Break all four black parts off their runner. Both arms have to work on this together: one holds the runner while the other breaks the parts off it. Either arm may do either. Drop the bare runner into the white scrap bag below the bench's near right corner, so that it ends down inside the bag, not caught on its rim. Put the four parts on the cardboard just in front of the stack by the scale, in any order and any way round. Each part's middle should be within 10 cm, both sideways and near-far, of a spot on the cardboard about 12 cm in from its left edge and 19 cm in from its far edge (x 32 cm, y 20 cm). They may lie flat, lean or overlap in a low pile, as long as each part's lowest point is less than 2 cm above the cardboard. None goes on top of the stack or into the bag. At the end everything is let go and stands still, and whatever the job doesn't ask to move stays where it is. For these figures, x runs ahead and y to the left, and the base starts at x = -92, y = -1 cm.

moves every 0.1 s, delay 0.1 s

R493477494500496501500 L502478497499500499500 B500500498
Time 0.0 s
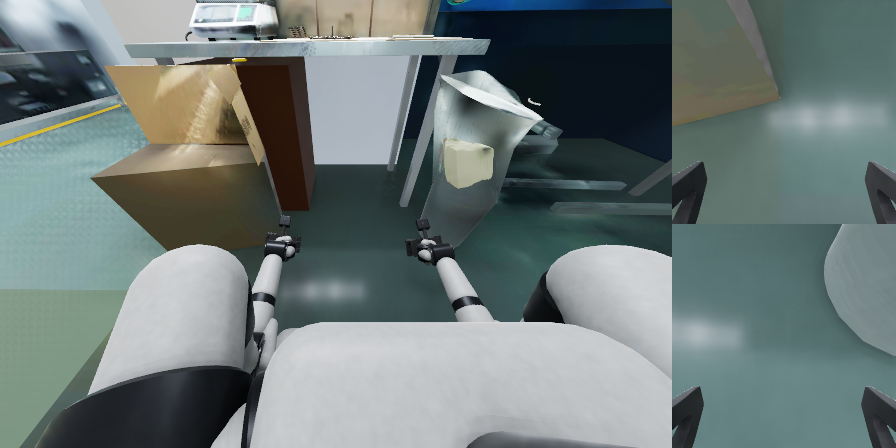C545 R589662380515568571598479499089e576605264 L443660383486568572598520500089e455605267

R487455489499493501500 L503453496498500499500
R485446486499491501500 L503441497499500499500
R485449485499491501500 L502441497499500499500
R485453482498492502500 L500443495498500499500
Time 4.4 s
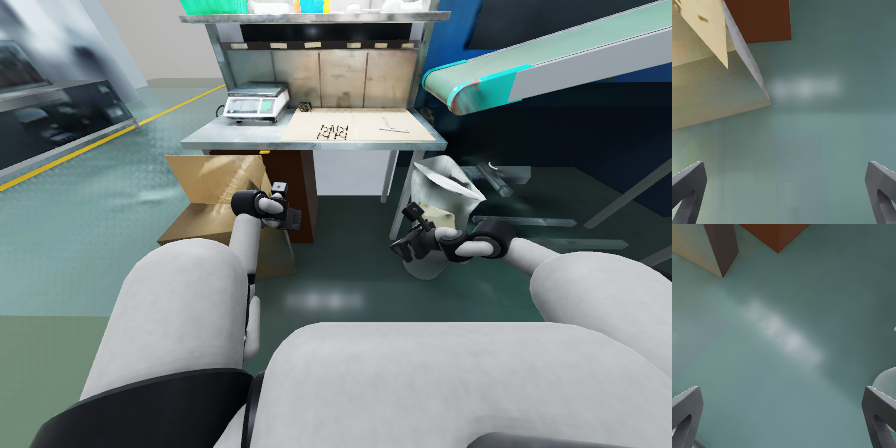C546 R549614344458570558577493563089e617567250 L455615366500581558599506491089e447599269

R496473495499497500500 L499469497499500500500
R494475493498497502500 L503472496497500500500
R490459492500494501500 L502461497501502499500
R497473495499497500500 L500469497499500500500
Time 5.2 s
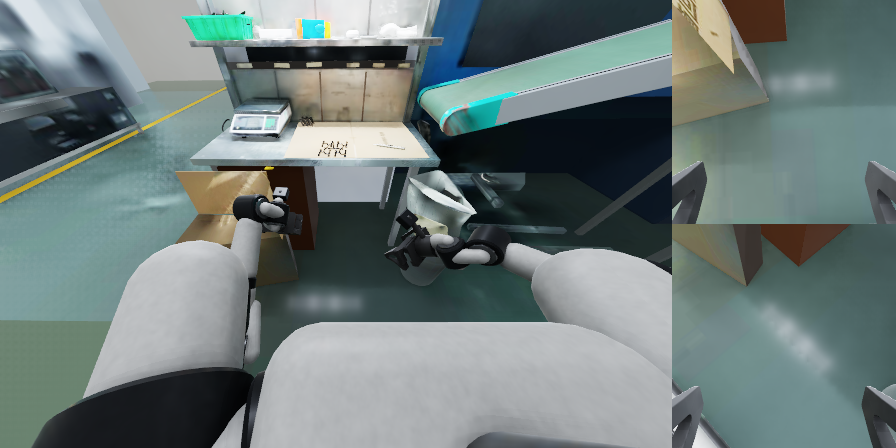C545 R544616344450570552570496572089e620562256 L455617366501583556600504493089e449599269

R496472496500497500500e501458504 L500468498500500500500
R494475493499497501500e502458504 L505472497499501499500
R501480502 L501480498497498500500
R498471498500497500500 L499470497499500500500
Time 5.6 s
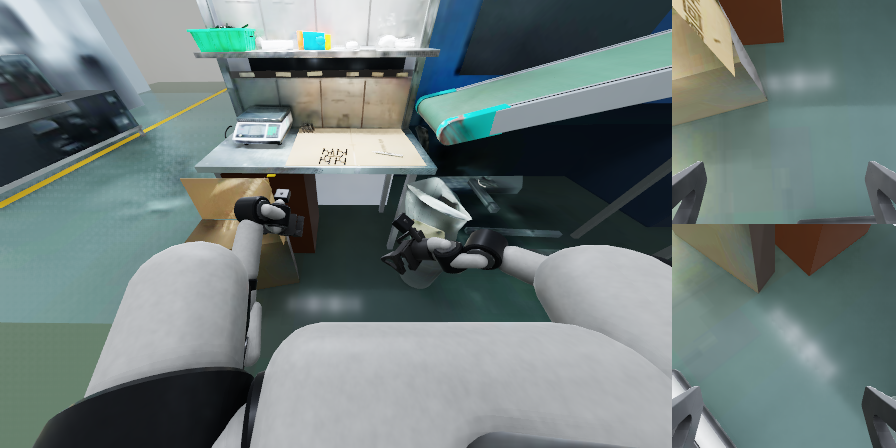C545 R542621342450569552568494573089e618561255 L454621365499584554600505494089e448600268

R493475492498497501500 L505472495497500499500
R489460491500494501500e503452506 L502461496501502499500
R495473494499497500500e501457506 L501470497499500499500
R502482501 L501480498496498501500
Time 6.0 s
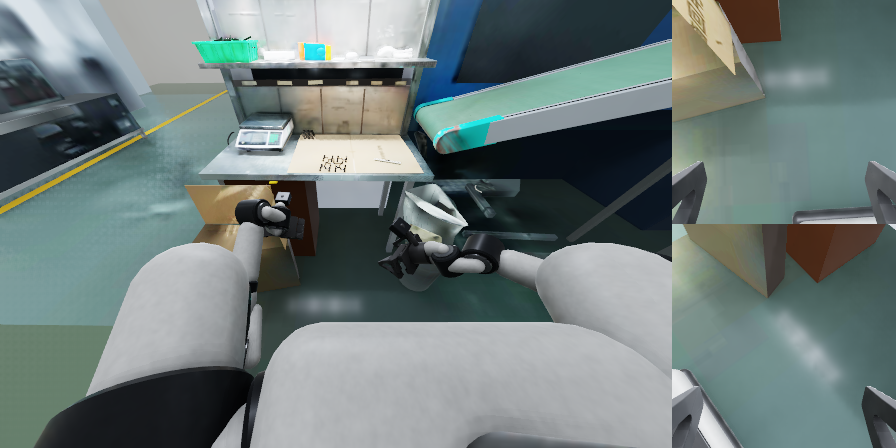C545 R542618336444569546563498578089e624558255 L461619361503584554600502492089e453598265

R498470499501497500500 L499470497499500500500
R494474493499496501500 L504472496499501499500
R497483497 L501480498497498501500
R496473495499497500500e500460505 L500469498500500500500
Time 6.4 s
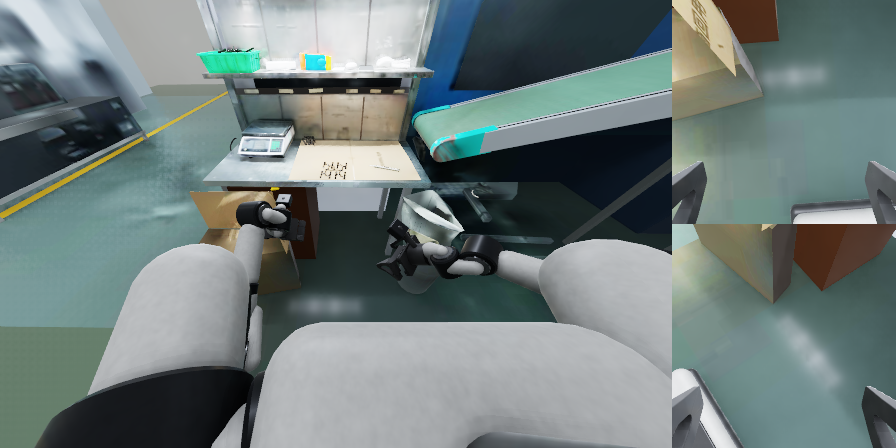C545 R533621338443568546560496580089e615557257 L451623363500586552600503494089e445599266

R494476492498497501500e499460506 L505472496497500499500
R493456498501495501500 L502461497501502499500
R499471499 L500470497499500499500
R498484497 L500480497496498501500
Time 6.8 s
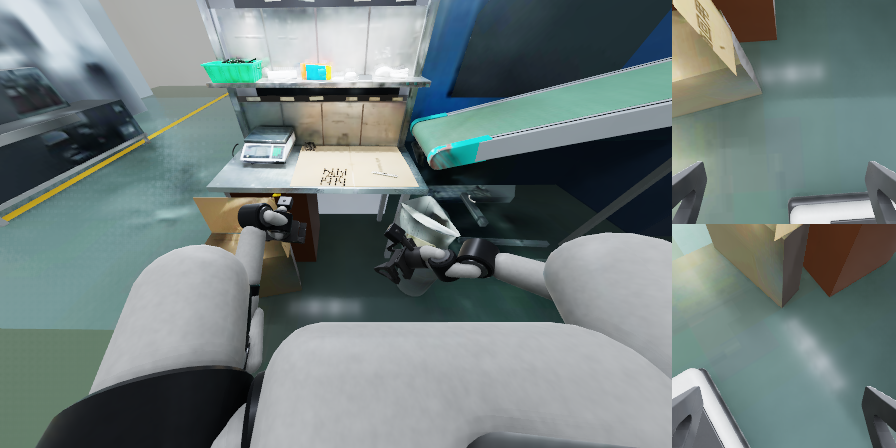C545 R534622333439568542556499583089e619557256 L459625359504586551600500491089e450601263

R495475492499497500500 L499470497500500500500
R494476491498497500500e499463505 L503473496499500499500
R497482497e497467507 L503480498496499500500
R499471500501497499500 L501469498499500499500
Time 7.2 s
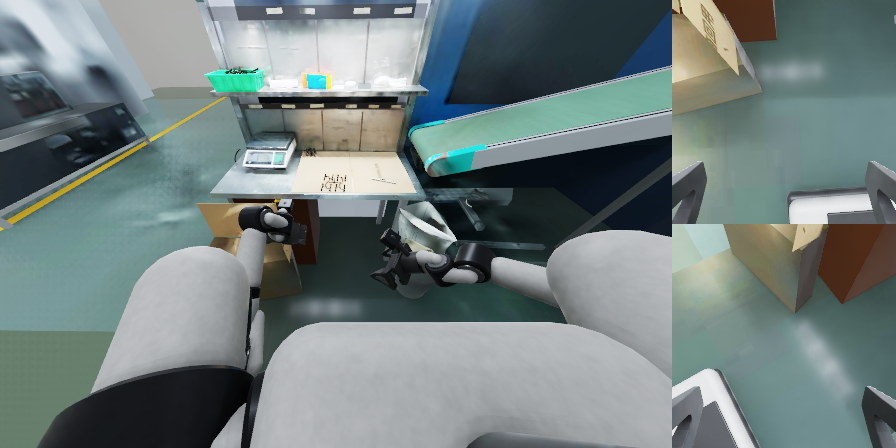C545 R531627333438569538553501585089e617557260 L457628362502587549600501493089e449601266

R495471498501497501500 L503470497497499499500
R496481498 L502479499
R504497499e499487502 L498490499497498501500
R501499497 L501492500e498498500
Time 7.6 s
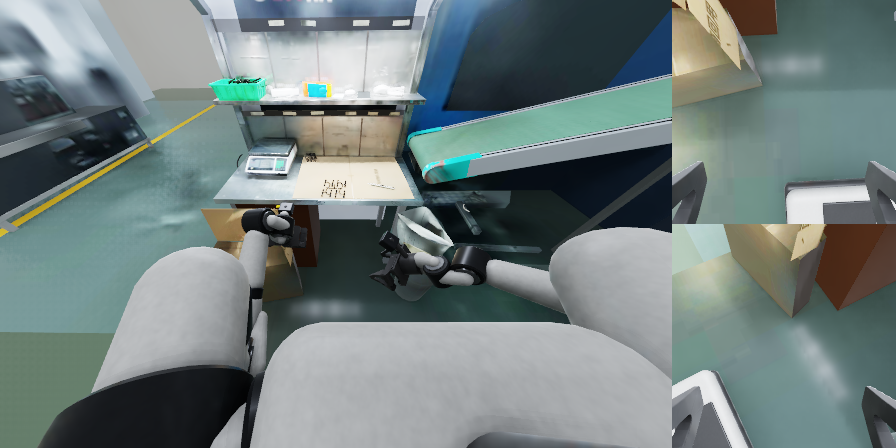C545 R529631335437568538551500586089e616561262 L457632363502589546600500494089e450604268

R500498500 L502495500e497504500
R502499502 L501497500e497506500
R502500501 L502497500e497506500
L501498500e497506500
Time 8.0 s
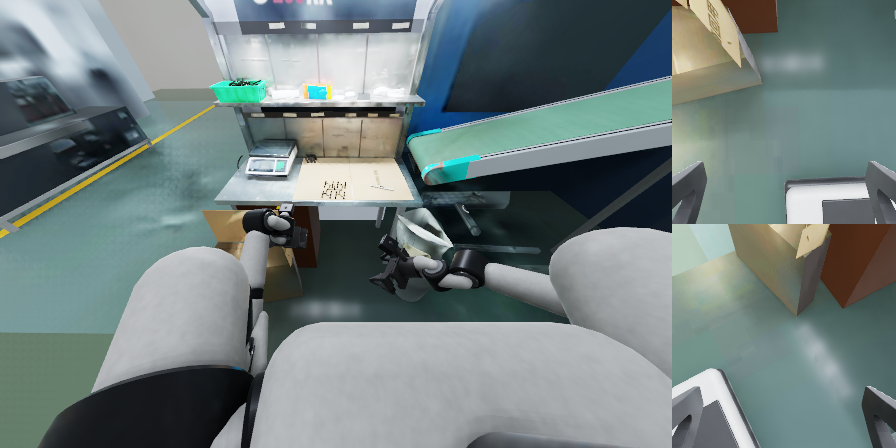C546 R531633328436568537551501586089e618562256 L459634357503589546600500494089e452605262

L501498501e497506500
L500498501e497506499
Le497507499
Le497507499
B505500500
B510500500
B515500500
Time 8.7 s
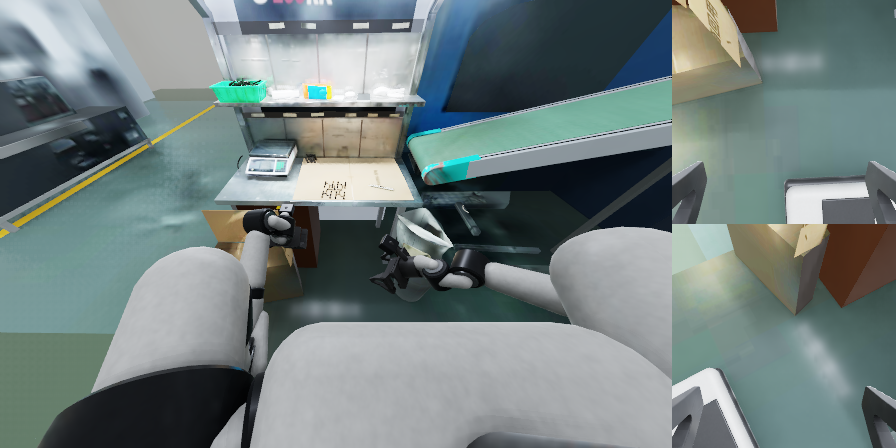C546 R531633329437568537551500586089e618562257 L459634358503589546600500494089e452605263

B518499500
B518499500
B518499500
B518499500
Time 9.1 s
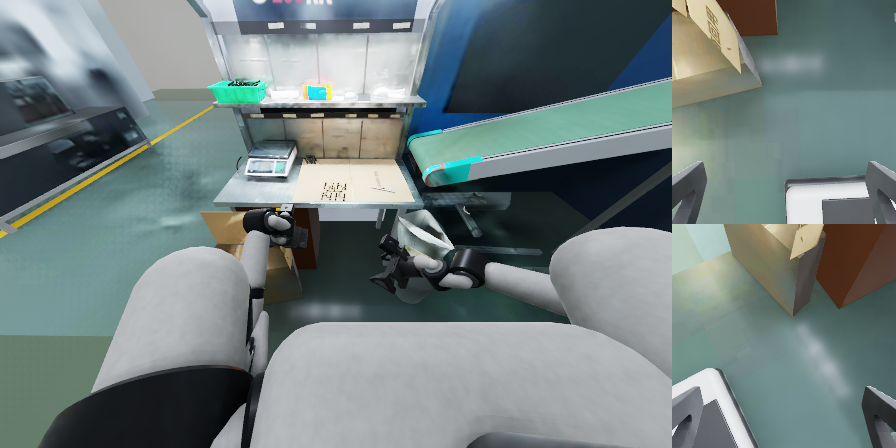C545 R530633334436568537550500587089e618562263 L458634362502589546600500495089e452605267

B519499500
B519499500
B519498500
B519498500
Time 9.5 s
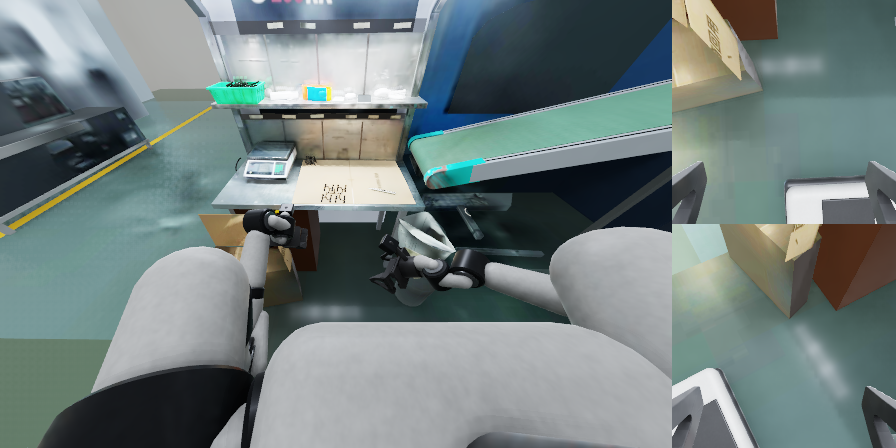C545 R531633331436568537551500586089e618562260 L458634359502589546600500495089e453605265

B518498500
B518499500
B518499500
B519499500
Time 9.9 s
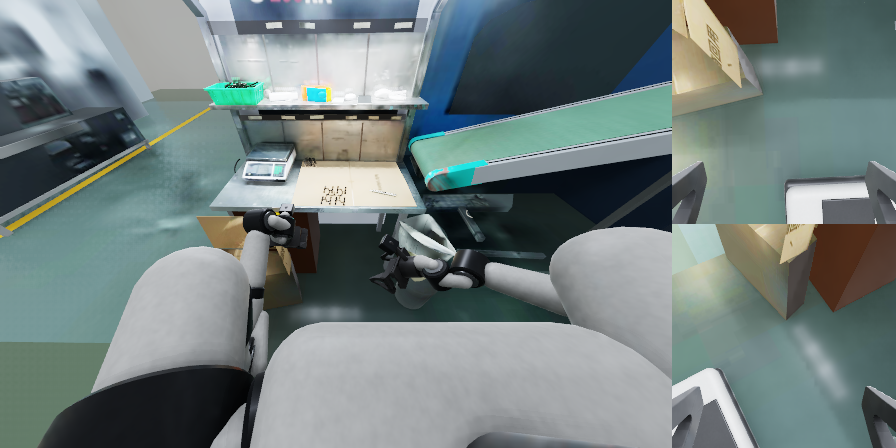C545 R531631333436568537551500586089e618560261 L459632361502589546600500495089e453603266

B519499500
B519498500
B519498500
B519498499
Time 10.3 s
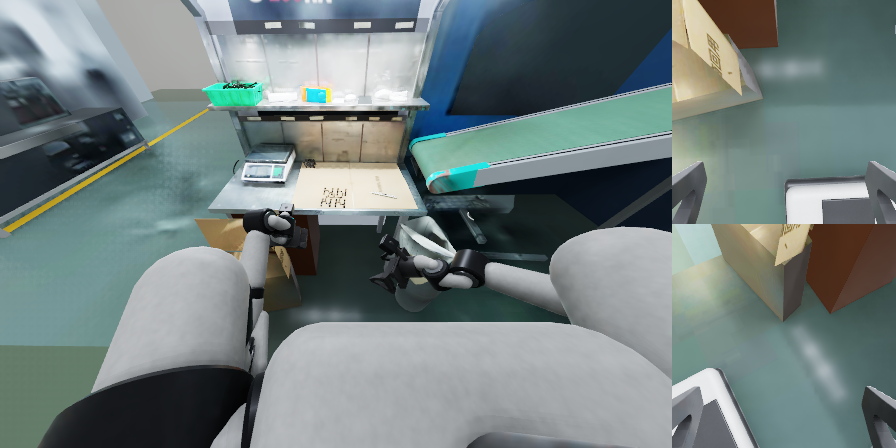C546 R530632330436568537550500586089e617561259 L457633358502589546600500495089e452604264

B519498499
B519499500
B518499500
B518499500
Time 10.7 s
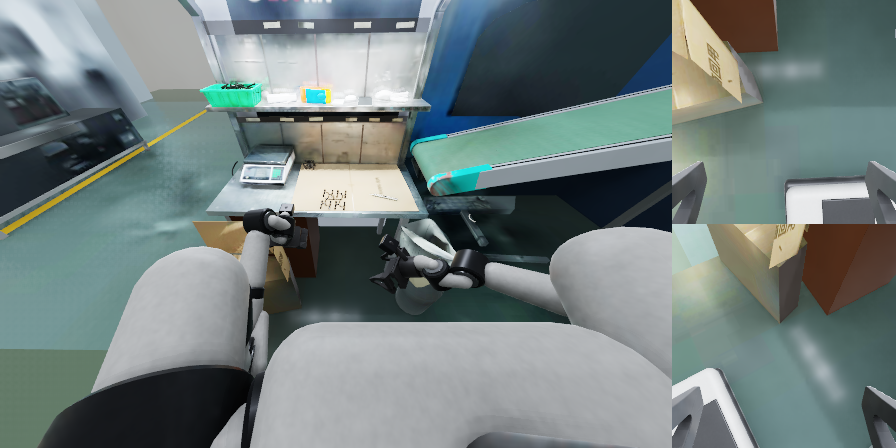C545 R533631333437568537551500586089e620560261 L461632361503589546600500494089e455603267

B518499500
B518498500
B519498500
B519498500
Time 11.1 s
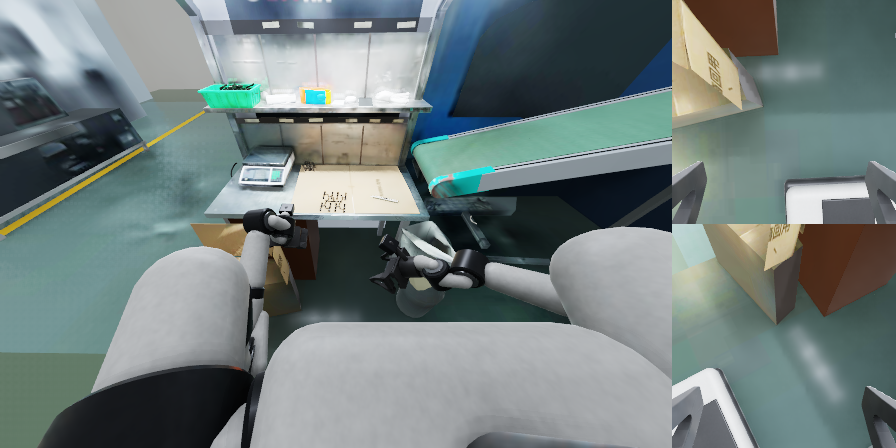C545 R528630329436568537550500586089e615559258 L455631357502589546600500495089e449602263

B519498500
B519499500
B519499500
B518499500
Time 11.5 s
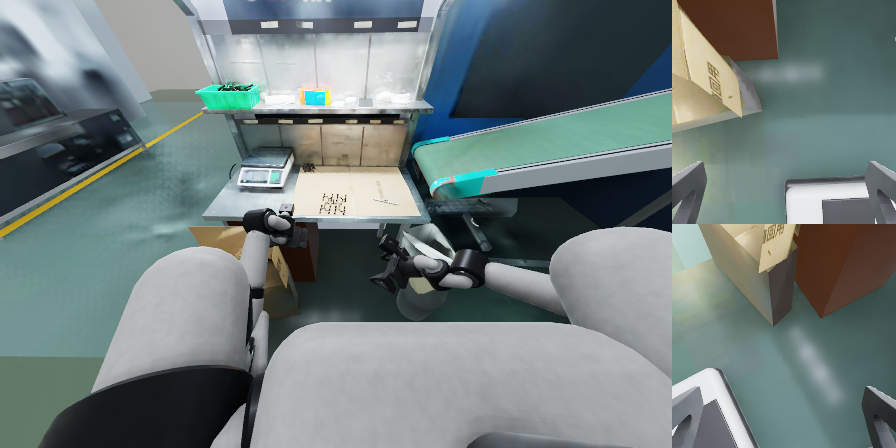C546 R531633332436568537550500586089e618562261 L459634360502589546600500495089e453605265

B518499500
B518498500
B519498500
B519498500
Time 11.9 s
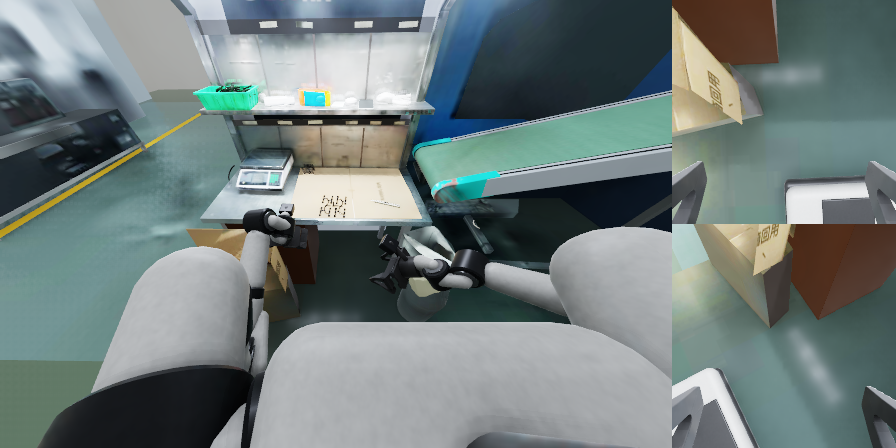C545 R532635335436568537550500586089e619563263 L460636363502589546600500495089e454607268

B519498500
B519499500
B518499500
B518499500
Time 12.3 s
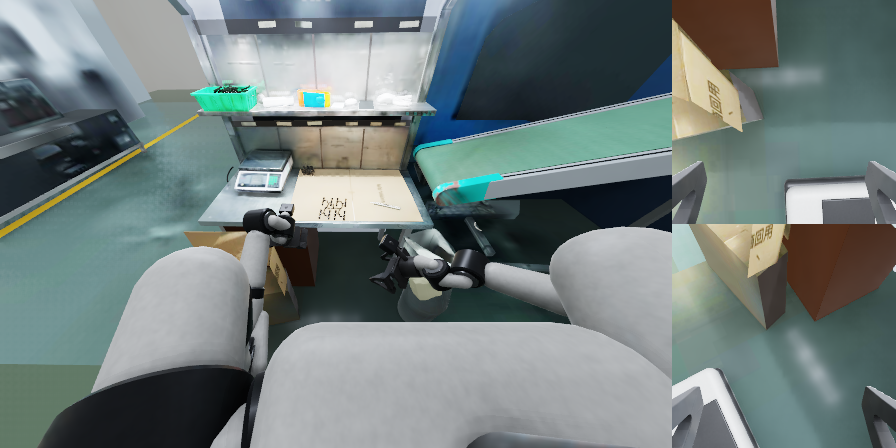C545 R532633331436568537550500586089e619562260 L460634360502589546600500495089e454605265

B518499500
B519498500
B519498500
B519498500
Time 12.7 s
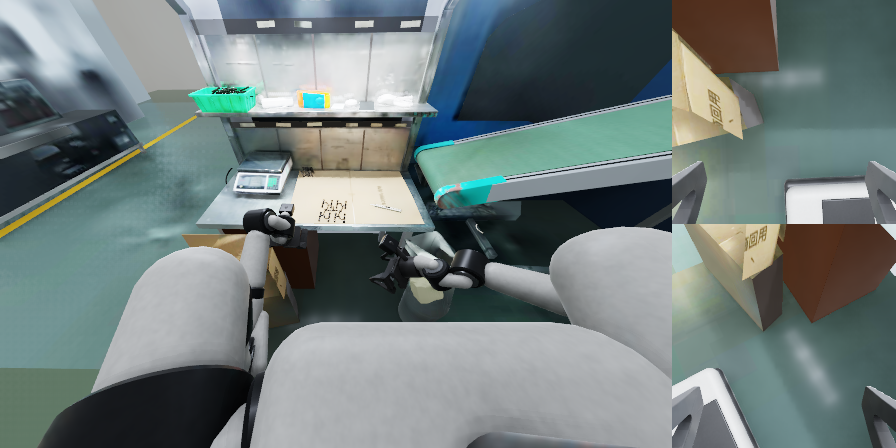C545 R531632332436568537551500586089e617561260 L458633361502589546600500494089e452604266

B519498500
B519499500
B518499500
B518499500
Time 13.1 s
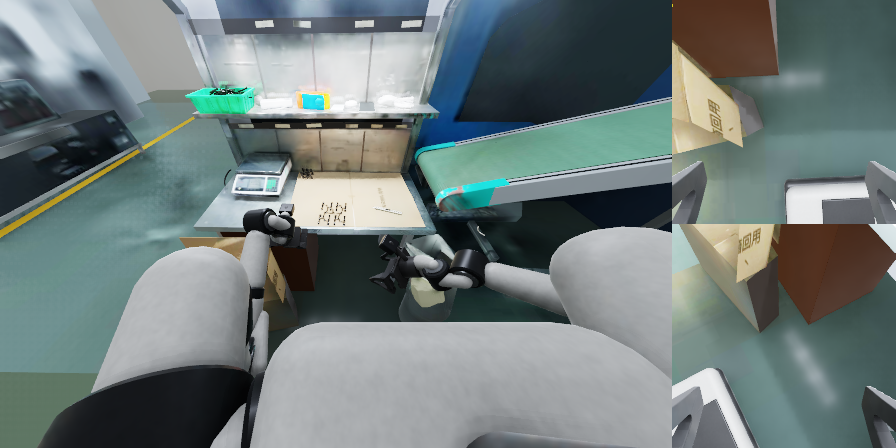C545 R532630333436568537550500587089e619558262 L459631361502589546600500495089e454602266

B518499500
B519498500
B519498500
B519498500
